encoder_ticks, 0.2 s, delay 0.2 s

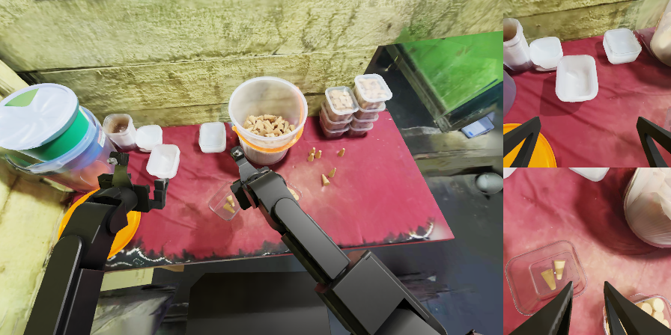R joints -5 0 39 -90 -1 -7 64, 473 36 97, 45 25 -86, 52 -85 2, 32. L joints -15 -16 7 105 17 -10 -39, 471 287 145, 78 -11 -61, -14 -99 -1, 98. Torso joints 12. Base. Camera 218 24 654, 49 0 -87, -1 -100 0
1987,2047,2486,1020,2033,1967,2775,32,1877,1861,2129,3240,2247,1929,1604,98,12,0,0,2048

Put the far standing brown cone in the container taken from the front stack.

1997,2217,2402,923,1918,2040,2669,54,1877,1861,2129,3240,2247,1929,1604,100,12,0,0,2048
